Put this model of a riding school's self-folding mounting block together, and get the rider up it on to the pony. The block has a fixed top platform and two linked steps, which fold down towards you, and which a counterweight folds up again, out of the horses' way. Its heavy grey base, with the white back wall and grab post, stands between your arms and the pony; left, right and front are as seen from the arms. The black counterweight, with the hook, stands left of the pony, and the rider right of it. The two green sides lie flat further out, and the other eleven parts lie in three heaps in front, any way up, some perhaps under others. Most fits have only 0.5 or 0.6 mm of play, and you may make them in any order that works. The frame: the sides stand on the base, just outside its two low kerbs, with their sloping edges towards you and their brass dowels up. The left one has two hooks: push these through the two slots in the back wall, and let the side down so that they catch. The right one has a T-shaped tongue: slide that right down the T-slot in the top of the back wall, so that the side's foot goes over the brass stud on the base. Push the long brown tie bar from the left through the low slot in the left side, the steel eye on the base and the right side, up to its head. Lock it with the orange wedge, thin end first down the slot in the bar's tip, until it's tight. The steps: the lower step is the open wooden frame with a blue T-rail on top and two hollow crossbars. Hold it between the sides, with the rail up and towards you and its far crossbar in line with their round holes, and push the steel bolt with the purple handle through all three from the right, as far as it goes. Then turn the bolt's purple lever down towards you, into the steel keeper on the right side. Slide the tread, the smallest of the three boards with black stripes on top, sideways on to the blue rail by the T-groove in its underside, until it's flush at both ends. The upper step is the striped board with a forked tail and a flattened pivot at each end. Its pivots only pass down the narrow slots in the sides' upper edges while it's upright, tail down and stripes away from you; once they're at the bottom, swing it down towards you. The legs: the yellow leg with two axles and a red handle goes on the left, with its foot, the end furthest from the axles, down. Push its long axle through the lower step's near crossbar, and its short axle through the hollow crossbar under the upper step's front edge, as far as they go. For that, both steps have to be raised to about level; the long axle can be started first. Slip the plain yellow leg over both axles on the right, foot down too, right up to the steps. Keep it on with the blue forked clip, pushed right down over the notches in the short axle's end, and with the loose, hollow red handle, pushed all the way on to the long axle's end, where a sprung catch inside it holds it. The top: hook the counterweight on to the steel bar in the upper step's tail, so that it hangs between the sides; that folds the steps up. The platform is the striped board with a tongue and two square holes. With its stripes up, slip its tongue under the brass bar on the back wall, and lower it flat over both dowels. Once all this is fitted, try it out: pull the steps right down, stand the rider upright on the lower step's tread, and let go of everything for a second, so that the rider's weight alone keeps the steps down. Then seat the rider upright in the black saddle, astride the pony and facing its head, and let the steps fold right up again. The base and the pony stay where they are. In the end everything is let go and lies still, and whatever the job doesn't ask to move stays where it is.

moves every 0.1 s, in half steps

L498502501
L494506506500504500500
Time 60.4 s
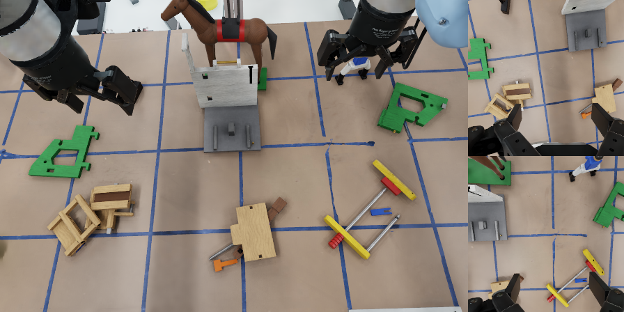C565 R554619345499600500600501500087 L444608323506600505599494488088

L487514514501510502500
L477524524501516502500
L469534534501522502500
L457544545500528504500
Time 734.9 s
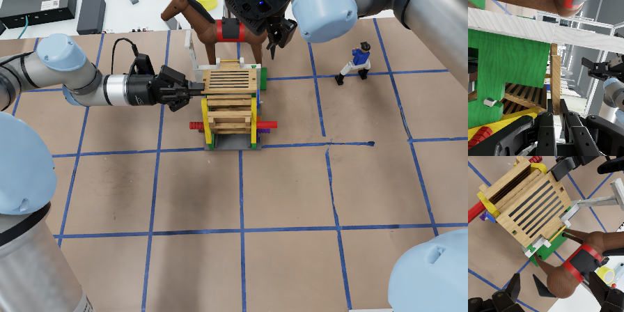C565 R508627385479594526429466562086 L479646362600500497501402518010

L501504506
L501504506
L501504506
L499504507503498501490
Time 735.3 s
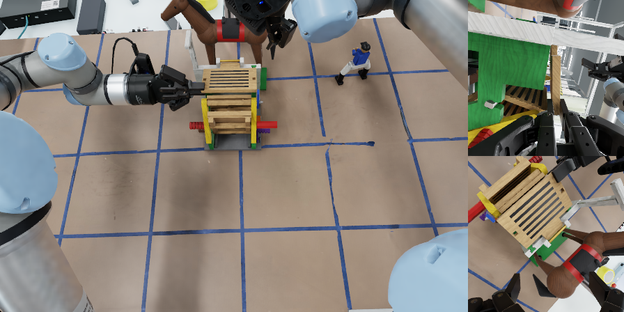C565 R508627385479594526429466562086 L480646363600500497501402518010

L501504506
L501504506
L500504504
L500502504
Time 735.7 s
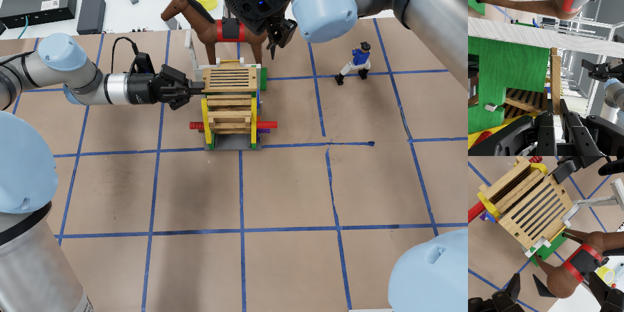C565 R508627385479594526429466562087 L480646364600501498501401517010

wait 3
L499502503
L500504504
L500504504
L500504504
L500502504
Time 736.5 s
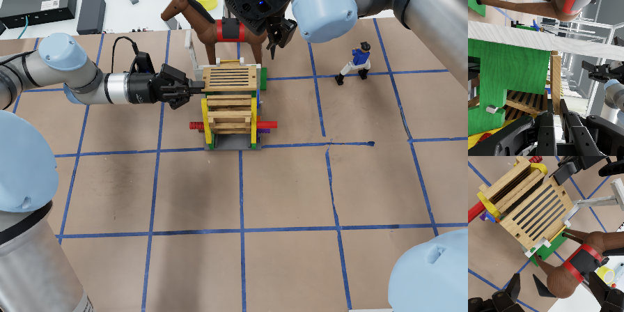C565 R508627385479594526429466562087 L479647364600501498501401517010

L500502504
L501502506
L501502506
L501500506
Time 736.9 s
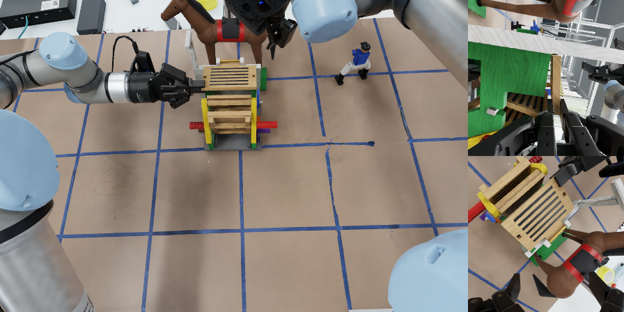C565 R508627385479594526429466562087 L479647365600501498501401517010

L501500506
hold
hold
L500502500502502499490
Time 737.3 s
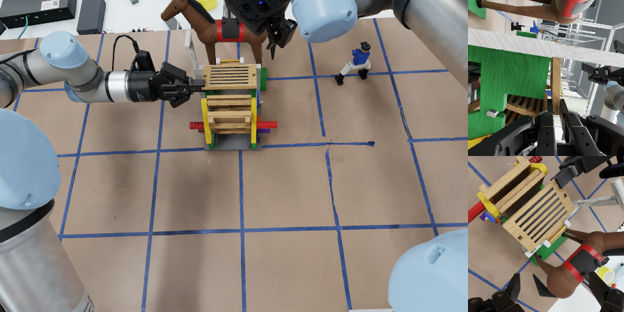C565 R508627385479594526429466562087 L480647366600501498501401517010

L501502497503502498490
L501504497506502499490
L501504497506500499490
L501504497506500499490
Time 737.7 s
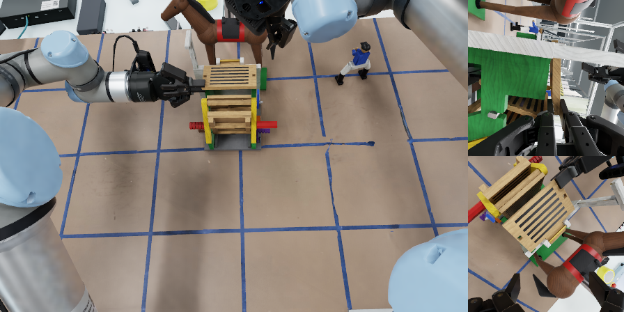C565 R508627385479594526429466562087 L480647366600500498500401515010

L501504497
L501504497504500500490
L501504497505500502490
hold
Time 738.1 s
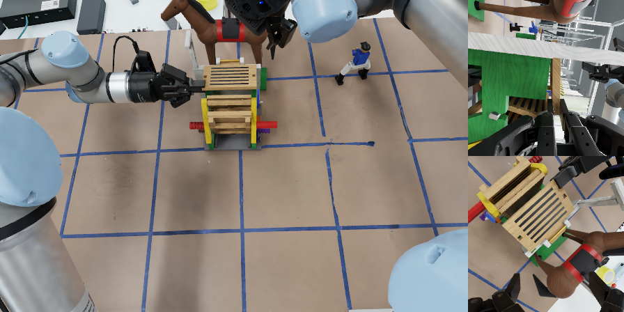C565 R508627385479594526429466562087 L480647366600500498500401513010

hold
hold
hold
hold
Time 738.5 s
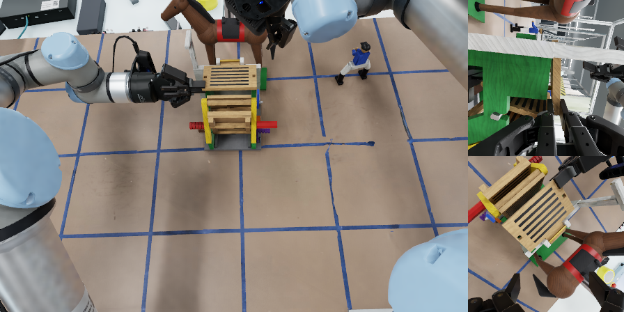C565 R508627385479594526429466562087 L480648366600501498501401512010

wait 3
L499502498503500501490
L501502497504500500490
L501504497505500502490
L501504497507500501490
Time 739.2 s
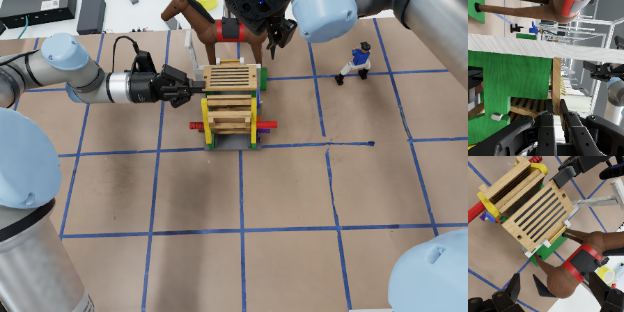C565 R508627385479594526429466562087 L480648365600501498501401511010

L501504497507500501490
L501504497507500501490
L501504497507500501490
L501504497507500501490
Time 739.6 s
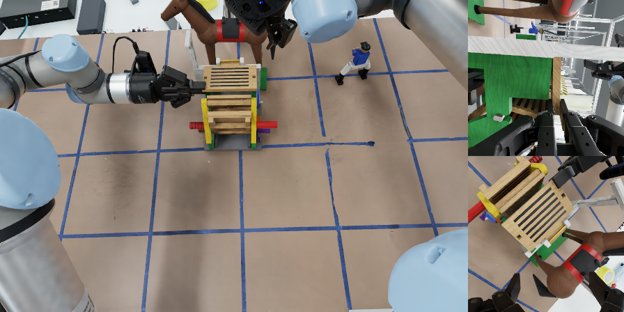C565 R508627385479594526429466562087 L480649365600501498501400508010

L501504497507500501490
L501504497506500499490
L499504498506500499490
L499504498
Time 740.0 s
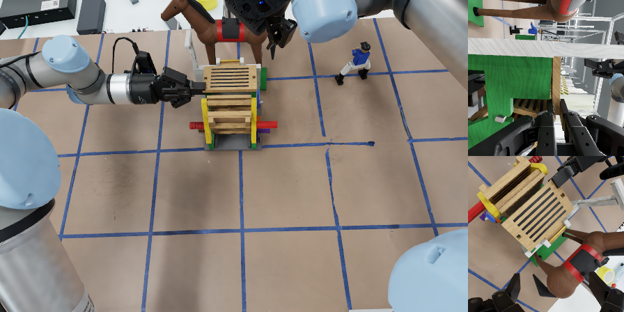C565 R508627385479594526429466562087 L480649365600501498501400505010

L499504498504500500490
L499504498504500500490
L499504498507500501490
L499506498507500501490
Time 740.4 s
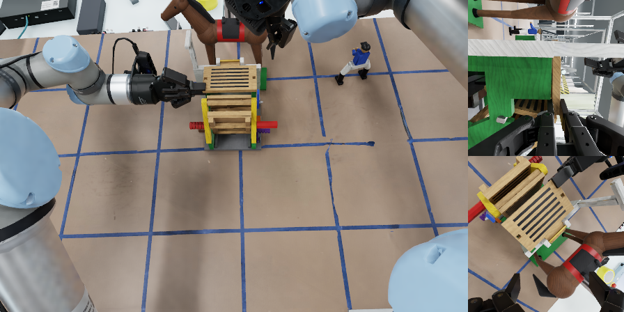C565 R508627385479594526429466562087 L480649365600501498501400503010

L499506498507500501490
L500504500
hold
hold
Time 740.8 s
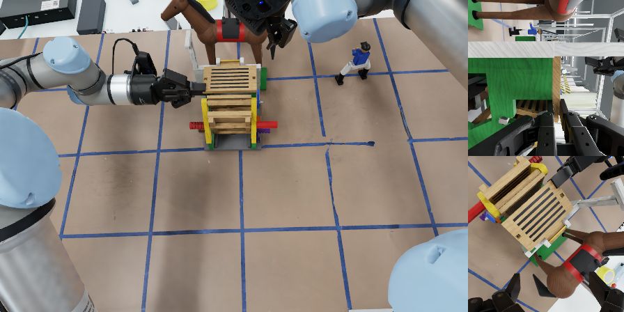C565 R508627385479594526429466562087 L480650365600501497501400501010

hold
L500502500500500500516
L500502500500500500516
L500502500500500500516
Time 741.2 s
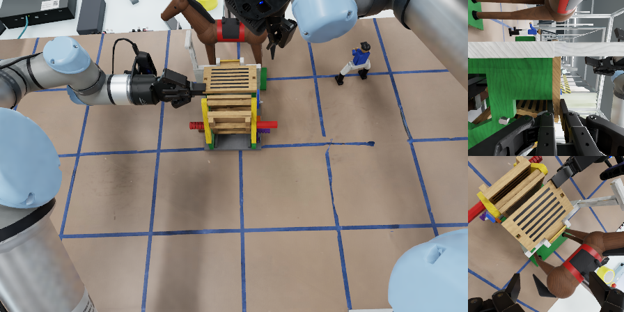C565 R508627385479594526429466562087 L480650365600501497501400501013

L500502500500500500516
L501500497500500500509
hold
hold
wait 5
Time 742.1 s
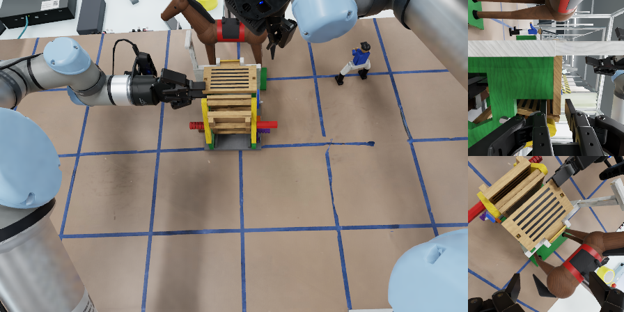C565 R508627385479594526429466562087 L480650365600501497501400501026

L487500501
L475500500
L463500500
L456500500
L455504493513504502500
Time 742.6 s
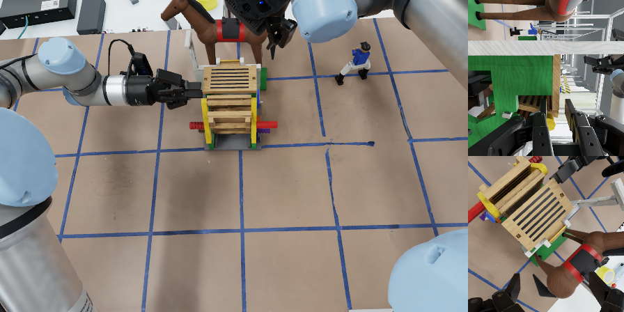C565 R508627385479594526429466562087 L476650365600501497501400501026

L455510489524510505500
L465510490525510504500
L472514486534514508500
L479518484540518510500
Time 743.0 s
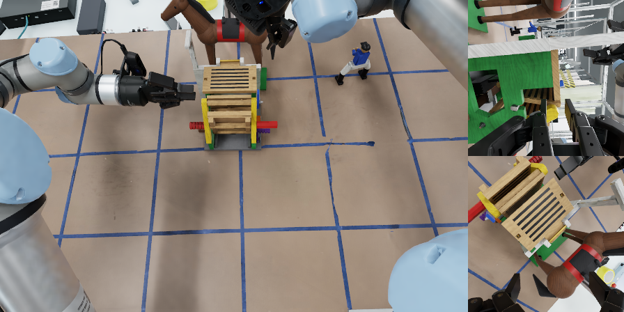C565 R508627385479594526429466562087 L472651363600504494503400491026

L482522480548520512500
L485526478553522512500
L486528476555524512500
L486528476556524514500
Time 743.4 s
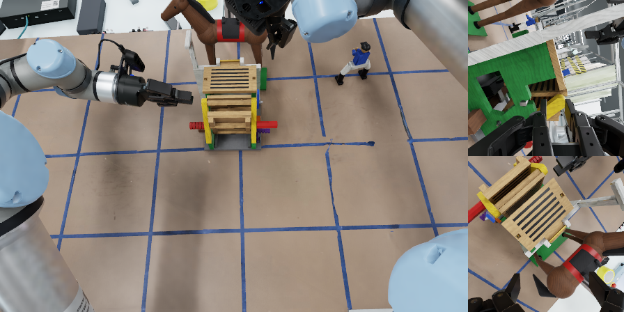C565 R508627385479594526429466562087 L470654361599511486506405470026

L486528476558526513500
L486528476555524512500
L489524481544520509500
L490522483542518509500
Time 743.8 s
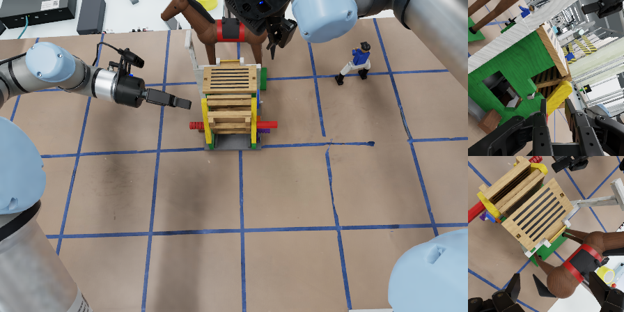C565 R508627385479594526429466562087 L469657358596519480507414449026

L491520484537518509500
L491520484537516509500
L492518486535516510500
L492518486534514508500
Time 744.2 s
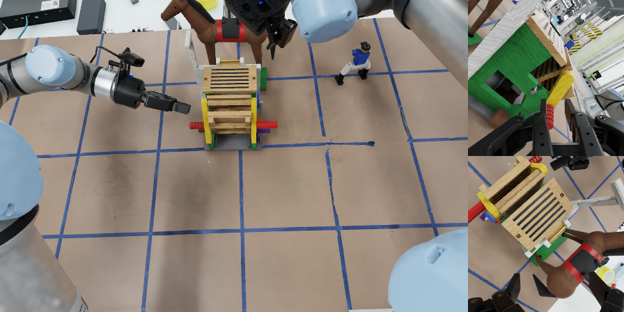C565 R508627385479594526429466562087 L468659356594526477506423436026

L492516486532514507500
L493516488529514507500
L494514490526512506500
L494514490525512507500
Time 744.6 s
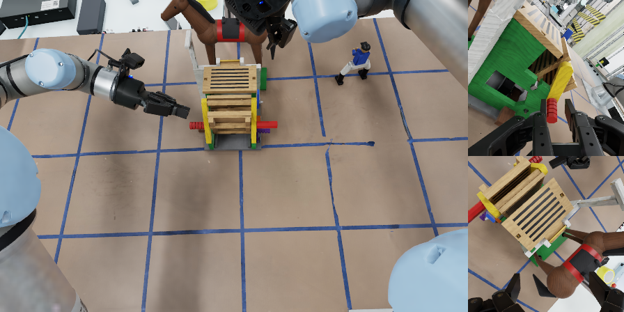C565 R508627385479594526429466562087 L467661355592532476504432427026

L495512491524510505500
L495512491522510506500
L496510493521508504500
L496510493518508504500
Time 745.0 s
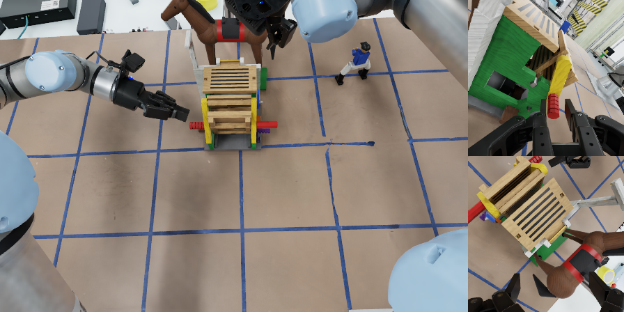C565 R508627385479594526429466562087 L467662354590536476503439421026

L497508495514506504500
L497506495513506502500
L497506495513506502500
L497506495514506504500
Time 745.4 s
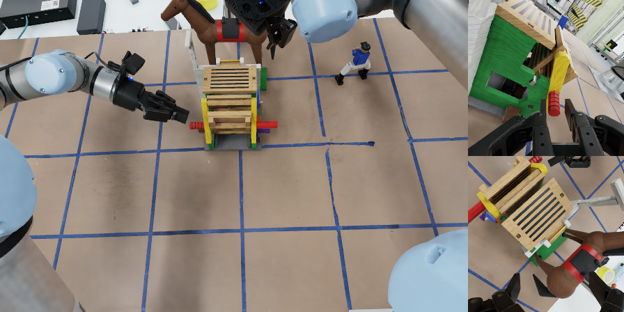C565 R508627385479594526429466562087 L466663353589538476501444417026

L497508495514506504500
L497508495514506504500
L497508495515508503500
L497508495514506504500
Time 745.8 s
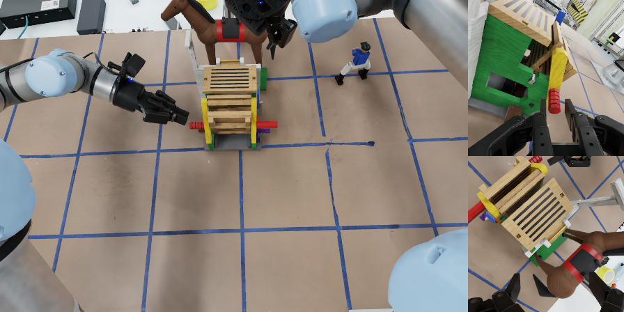C565 R508627385479594526429466562087 L466663352588541476500449414026

L497508495515508503500
L497508495515506503500
L497506495514506504500
L498506497511504503500
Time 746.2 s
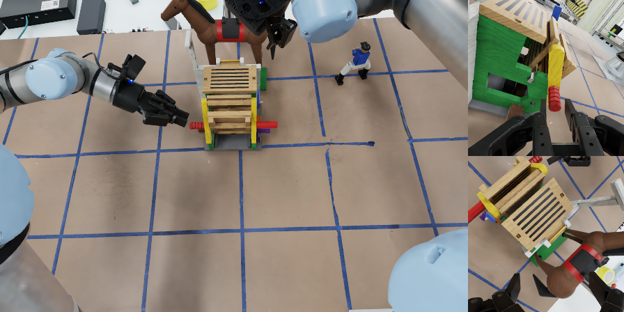C565 R508627385479594526429466562087 L466664352587544476498454411026

L499504498505504502500
hold
hold
hold
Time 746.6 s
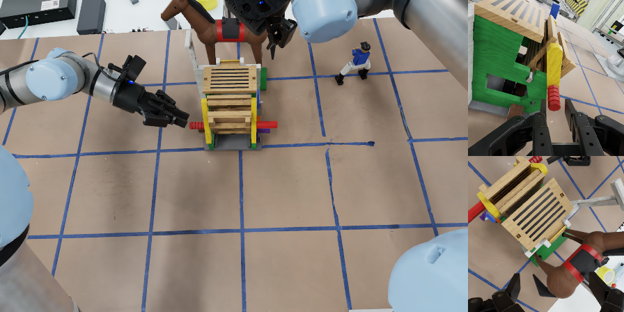C565 R508627385479594526429466562087 L466664351586544476498456410026

hold
hold
hold
hold
